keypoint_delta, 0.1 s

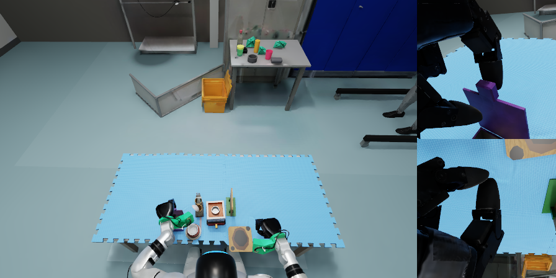R 218 1066 295, -28 95 12, -36 -22 91, 0, tips -1 81 129, -1 89 128, -43 38 56. L -213 1050 388, -1 97 24, 4 24 -97, 24, tips 10 -71 132, 9 -100 134, -38 -38 67. Camera 1182, -2 77 64, 100 3 0

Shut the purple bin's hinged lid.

R500500500500500500500500500t500500500 L504506453498491547499481533
